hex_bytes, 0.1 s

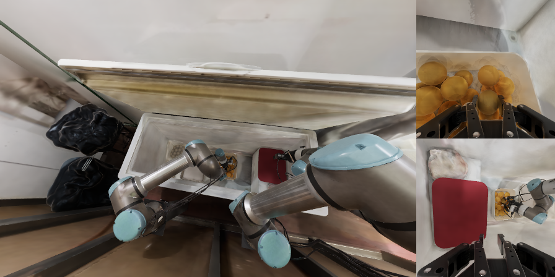R 407 919 214, -31 93 18, -94 -33 12, 31. L 86 1373 209, 23 91 -34, -26 -28 -93, 43. Camera 1448, -7 92 38, 100 8 0

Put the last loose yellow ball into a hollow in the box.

800800800800800800A6D7FD7FD7C7800800800618
